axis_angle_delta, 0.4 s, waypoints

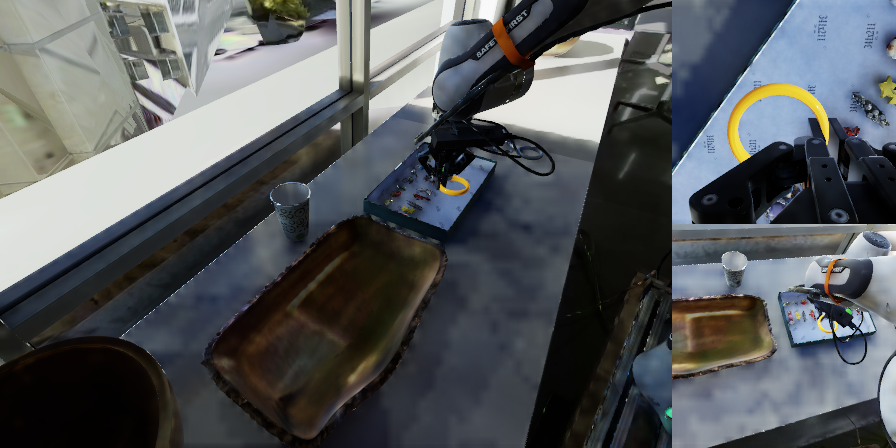R 532 -107 70, -1 2 -100, 70 71 0, 10. Camera 203 568 574, 54 -53 -66, -72 -69 -4

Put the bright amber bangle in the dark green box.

position: -0.4 0.1 -0.2; rotation: -0.88 -0.45 -0.17 1.5; gripper: 0.0
